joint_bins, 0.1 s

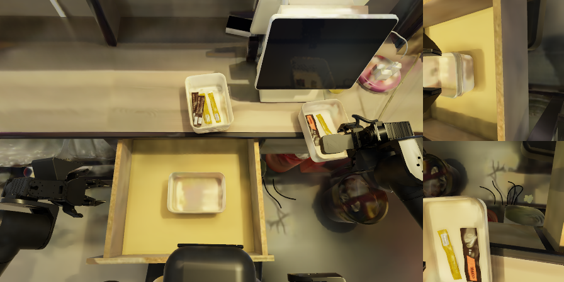R joints 8 -99 -14 -115 -8 21 84, 411 -435 125, 18 -4 -98, 98 10 18, 105. L joints 71 73 85 -141 -149 -34 82, 285 315 94, 9 -46 -89, 99 -1 11, 39. Camera 151 2 867, 37 -3 -93, -1 -100 2

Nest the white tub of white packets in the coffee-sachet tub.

126 124 134 129 128 125 128 255 128 128 128 128 128 128 128 97
